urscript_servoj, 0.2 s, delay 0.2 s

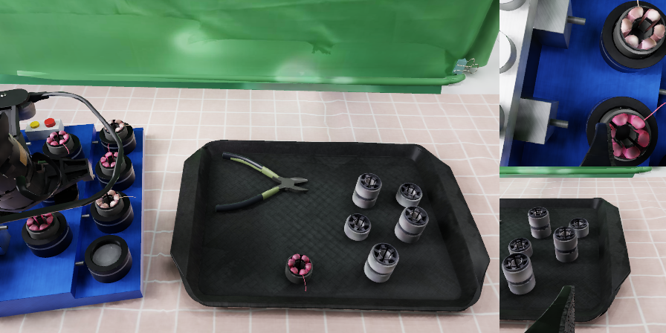R joints 0 -3 2 4 22 -3, 174 -293 138, 95 2 -31, 3 -100 0, 100. L joints -14 83 -52 18 43 -43, 326 270 124, 40 14 -90, 31 -95 0, 55. Camera 17 28 521, 68 -2 -73, 0 -100 2
servoj([-0.0070, -0.0454, 0.0427, 0.0636, 0.3876, -0.0507]) # right
rq_move(0) # right
servoj([-0.2397, 1.4480, -0.9129, 0.3210, 0.7496, -0.7545]) # left
rq_move(114) # left

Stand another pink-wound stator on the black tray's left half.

servoj([-0.2226, 1.5144, -0.8222, 0.4084, 0.6253, -0.8857]) # left
rq_move(111) # left
